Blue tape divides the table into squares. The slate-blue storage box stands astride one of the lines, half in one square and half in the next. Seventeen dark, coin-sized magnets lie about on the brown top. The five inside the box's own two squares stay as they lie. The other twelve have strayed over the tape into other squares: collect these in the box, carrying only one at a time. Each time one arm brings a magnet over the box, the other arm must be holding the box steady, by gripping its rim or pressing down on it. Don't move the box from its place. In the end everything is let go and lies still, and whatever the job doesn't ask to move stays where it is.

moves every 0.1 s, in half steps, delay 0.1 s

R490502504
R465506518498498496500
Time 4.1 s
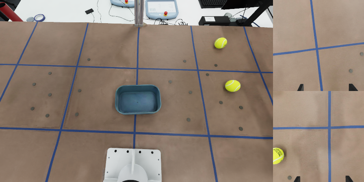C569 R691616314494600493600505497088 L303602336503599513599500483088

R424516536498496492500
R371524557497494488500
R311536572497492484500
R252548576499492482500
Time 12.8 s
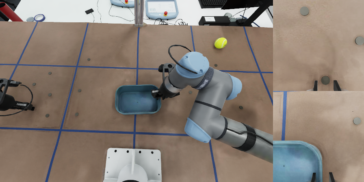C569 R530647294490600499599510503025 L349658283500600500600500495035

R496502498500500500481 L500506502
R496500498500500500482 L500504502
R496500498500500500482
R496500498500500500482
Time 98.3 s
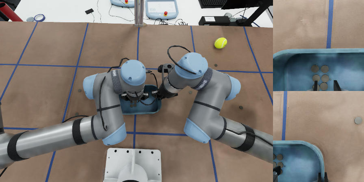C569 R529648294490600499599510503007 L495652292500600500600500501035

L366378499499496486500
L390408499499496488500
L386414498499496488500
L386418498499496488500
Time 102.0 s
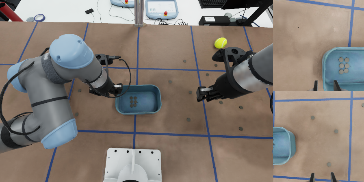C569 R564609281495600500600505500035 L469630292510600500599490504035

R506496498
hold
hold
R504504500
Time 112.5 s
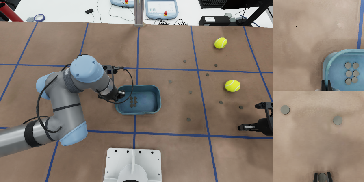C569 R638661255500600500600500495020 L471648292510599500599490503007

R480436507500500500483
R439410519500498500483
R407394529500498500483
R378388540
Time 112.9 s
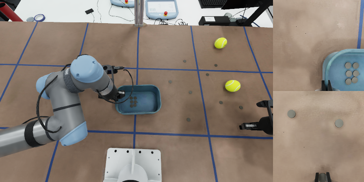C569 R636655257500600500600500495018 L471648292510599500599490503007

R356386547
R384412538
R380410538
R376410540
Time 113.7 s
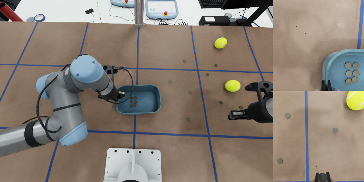C569 R606633267500600500600500495018 L471648292510599500599490503007

R362402545
R390420536
R384416538
R378412538
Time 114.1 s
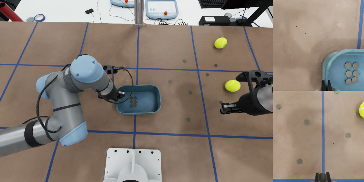C569 R591623272500600500600500496018 L471648292510599500599490503007

R364402545
R352394547
R384416538
R401428531500498502490
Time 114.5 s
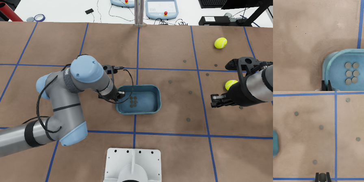C569 R576612277500600500600500496018 L471648292510599500599490503007

R419440524
R443456517
R462470510
R480482505
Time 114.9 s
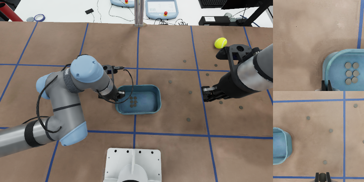C569 R565605280500600500600500497018 L471648292510599500599490503007

R490492502
R496496502
hold
hold
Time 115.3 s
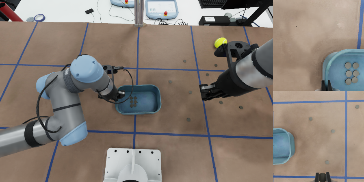C569 R563603281500600500600500497018 L471648292510599500599490503007

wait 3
R494508504
R473528517500498498490
R440558535
R399592555
R359624569
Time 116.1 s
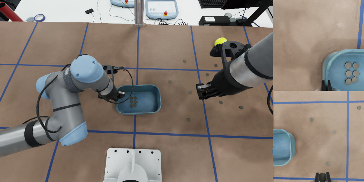C569 R561606283500600500600500498018 L471648292510599500599490503007

R326646577500496500490
R302660576
R341624556
R336624548
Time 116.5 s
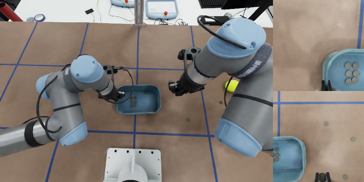C569 R542622292500600500600500499018 L471648292510599500599490503007

R336618538
R333614532500498500490
R345602526
R377580516
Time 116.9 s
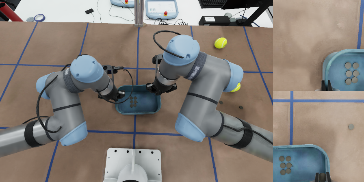C569 R523637297500600500600500500018 L471648292510599500599490503007

R416552508
R450530502
R472516499
R486508499
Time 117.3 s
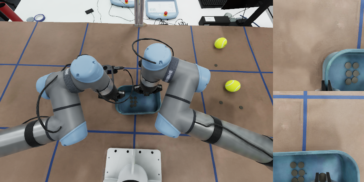C569 R511644299501600500600499500018 L471648292510599500599490503007

R492504498
R496502498
hold
hold
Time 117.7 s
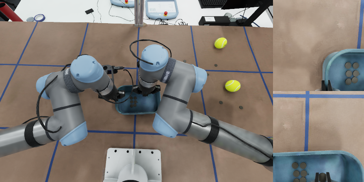C569 R510645299500600500600500500018 L471648292510599500599490503007

hold
R502510500
R502522500
R502534500
R504544500
R504548500
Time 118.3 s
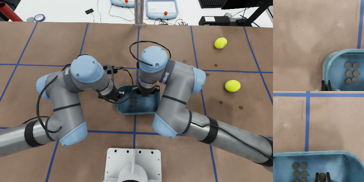C569 R509647299500600500600500500018 L471648292510599500599490503007

R504550500
R504552500
R504552500
R504546500
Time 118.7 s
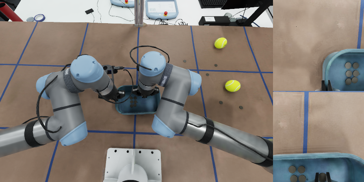C569 R509653299500600500600500500018 L471648292510599500599490503007

R504540500
R504528500500500500518
R504516500500500500518
R504476502500500500518
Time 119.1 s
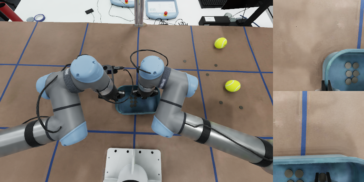C569 R509657299500600500600500500018 L471648292510599500599490503007

R506438502500500500518
R525394519500500500511
R542360536
R571358563500502500500
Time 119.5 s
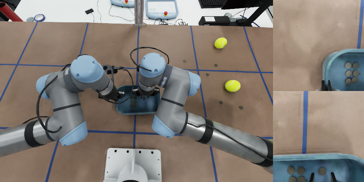C569 R510652299500600500600500501036 L471648292510599500599490503007

R594362581
R582400570
R575422564500504500500
R565438555
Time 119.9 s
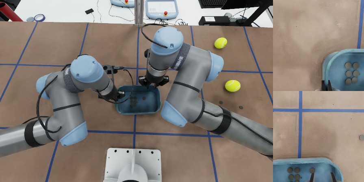C569 R518636307500600500600500500035 L471648292510599500599490503007

R548458540
R533472526
R521484515
R512490509
